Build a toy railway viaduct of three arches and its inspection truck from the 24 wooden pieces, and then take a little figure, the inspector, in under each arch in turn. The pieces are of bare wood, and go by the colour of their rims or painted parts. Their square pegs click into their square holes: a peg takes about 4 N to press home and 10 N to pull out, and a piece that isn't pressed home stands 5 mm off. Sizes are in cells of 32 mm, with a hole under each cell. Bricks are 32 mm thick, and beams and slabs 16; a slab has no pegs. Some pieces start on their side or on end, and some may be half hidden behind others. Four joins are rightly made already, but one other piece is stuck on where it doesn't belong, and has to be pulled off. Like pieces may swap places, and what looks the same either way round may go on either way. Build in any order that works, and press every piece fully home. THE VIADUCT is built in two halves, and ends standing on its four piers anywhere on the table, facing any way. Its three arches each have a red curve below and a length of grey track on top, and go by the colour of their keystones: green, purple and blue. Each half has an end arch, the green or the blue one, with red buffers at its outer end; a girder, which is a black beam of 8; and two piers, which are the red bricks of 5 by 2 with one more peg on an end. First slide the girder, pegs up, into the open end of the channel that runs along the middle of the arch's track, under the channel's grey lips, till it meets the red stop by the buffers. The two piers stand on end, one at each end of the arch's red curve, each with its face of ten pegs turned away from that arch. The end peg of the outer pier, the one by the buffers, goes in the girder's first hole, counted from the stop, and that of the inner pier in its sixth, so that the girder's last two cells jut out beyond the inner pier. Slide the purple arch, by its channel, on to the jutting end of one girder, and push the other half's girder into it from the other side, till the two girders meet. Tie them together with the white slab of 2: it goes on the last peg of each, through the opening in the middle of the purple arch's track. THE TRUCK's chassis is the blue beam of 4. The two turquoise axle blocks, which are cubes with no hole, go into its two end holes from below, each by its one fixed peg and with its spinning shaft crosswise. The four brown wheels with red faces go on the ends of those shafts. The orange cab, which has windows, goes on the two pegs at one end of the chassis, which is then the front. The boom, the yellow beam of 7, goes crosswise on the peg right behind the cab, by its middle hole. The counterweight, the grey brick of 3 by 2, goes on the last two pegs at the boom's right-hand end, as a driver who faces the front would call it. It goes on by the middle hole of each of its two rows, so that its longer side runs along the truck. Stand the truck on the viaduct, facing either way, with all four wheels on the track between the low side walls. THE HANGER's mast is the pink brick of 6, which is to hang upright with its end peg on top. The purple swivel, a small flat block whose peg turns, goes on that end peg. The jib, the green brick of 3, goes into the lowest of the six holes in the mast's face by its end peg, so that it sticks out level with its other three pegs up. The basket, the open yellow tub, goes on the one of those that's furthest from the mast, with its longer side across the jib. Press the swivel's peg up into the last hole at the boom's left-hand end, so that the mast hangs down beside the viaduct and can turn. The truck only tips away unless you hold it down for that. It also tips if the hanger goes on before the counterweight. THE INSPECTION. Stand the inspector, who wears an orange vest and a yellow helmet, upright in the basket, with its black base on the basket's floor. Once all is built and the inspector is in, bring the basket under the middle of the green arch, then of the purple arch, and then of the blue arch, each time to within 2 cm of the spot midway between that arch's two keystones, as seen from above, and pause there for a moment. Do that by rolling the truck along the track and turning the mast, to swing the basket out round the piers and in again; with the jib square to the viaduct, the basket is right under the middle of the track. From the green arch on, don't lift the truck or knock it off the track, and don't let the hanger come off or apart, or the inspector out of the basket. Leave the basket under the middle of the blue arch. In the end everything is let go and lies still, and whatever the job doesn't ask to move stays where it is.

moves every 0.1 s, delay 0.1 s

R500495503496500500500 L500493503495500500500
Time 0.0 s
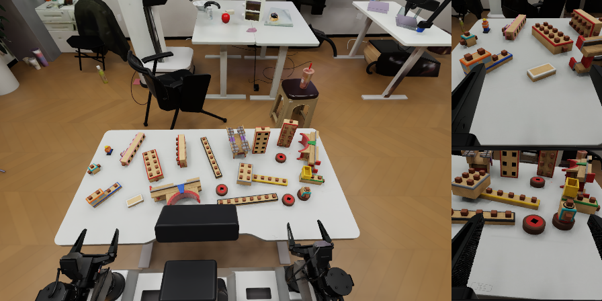C551 R567667309493500600599492507094 L404668302498497600600501502095

R501488505493500500500 L500487506490500500500
R501481512489500500500 L500480514485500500500
R500479518486500499500 L500477521481500501500
R500482523485501499500 L501481529480501501500
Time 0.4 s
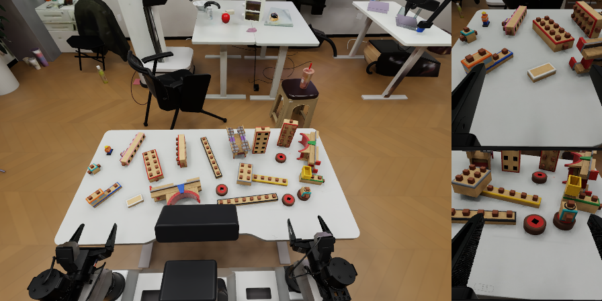C551 R567662312492512599599492509094 L404662306497511599600501503095

R502484525486502500500 L502484534481501500500
R503489519490502500500 L500491526486500500500
R500492520491500499500 L496496527488498501500
R500493523490500499500 L499499531487500501500
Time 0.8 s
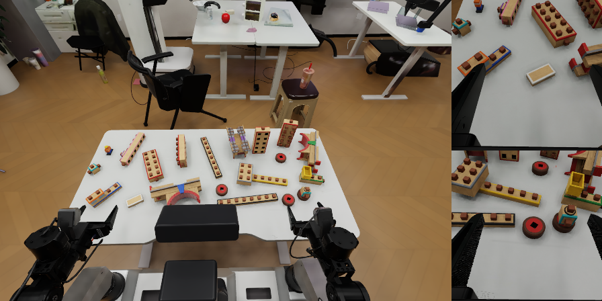C551 R567657322493529595599493510094 L404655318498533594600501502095

R500494525490500500500 L500501534485501500500
R501497529490501500500 L492507531489503500460
R502501533489502500500 L484513529493505501460
R501502529490501500500 L479514522494502501473
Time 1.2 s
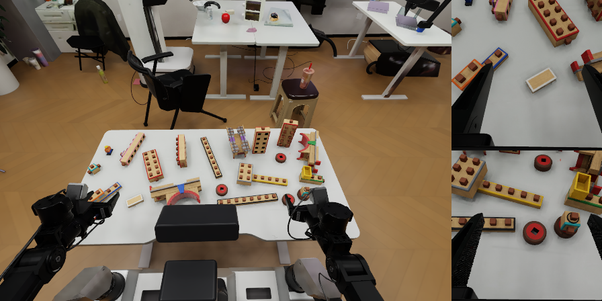C551 R566656331493541591599494511094 L402656330503545589600501496071

R501506526493503500479 L476514519496504500492
R502509526495506501479 L473514520499506499500
R501512526495505501489 L469516519499505499500
R501513526495505501500 L469518518498506500500
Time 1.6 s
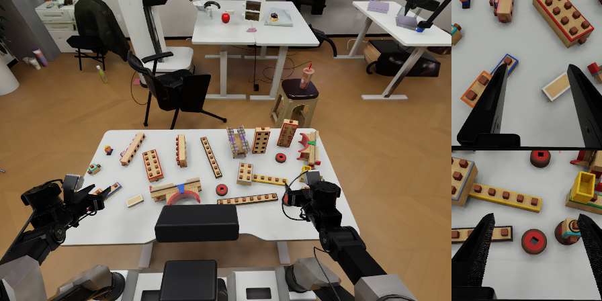C551 R566659342497550587600496506075 L394661337511548587599502487054

R502514525496507501500 L469517519498506500500
R501515526496507501500 L469517520498506499500
R500510516498504500500 L480512512499503499500
R500509516498504500500 L480512512499504499500
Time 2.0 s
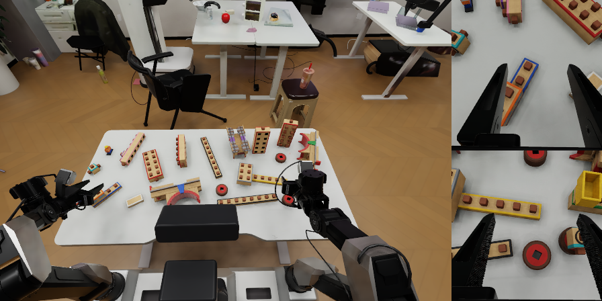C551 R566665351504555583600498497074 L383667344519549585597501477054

R501510520498506501500 L478512515500508500500
R501516525496507501500 L470518520498507499500
R501510516497504500500 L481513512498503498500
R501509517498504500500 L481511512498504498500
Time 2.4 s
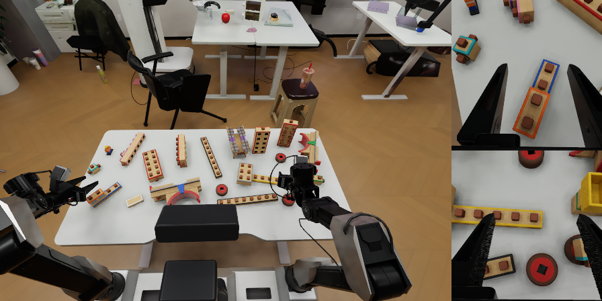C551 R566670358509558581599499490074 L374672350527549583595502468054

R502510521498507501500 L478512515499508499500
R501515526496507501500 L470517520499508499500
R501509516497504500500 L482513512499504499500
R501509517498505501500 L482511512499504499500
